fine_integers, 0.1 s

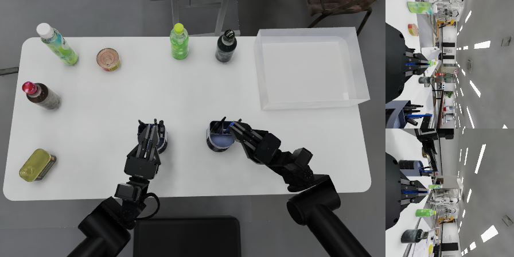R 450 -134 181, 60 79 14, 79 -61 0, 7. L 446 91 187, 95 -26 15, -26 -97 -1, 7. Camera 302 6 847, 22 -4 -98, -4 -100 3
45008,-13388,18139,-15372,-7544,-17641,670,44624,9080,18657,19141,-2601,22268,671

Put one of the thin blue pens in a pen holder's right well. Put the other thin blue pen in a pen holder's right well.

45095,-13286,16311,-15428,-7612,-17622,285,44321,9636,16568,19281,-2510,22219,0
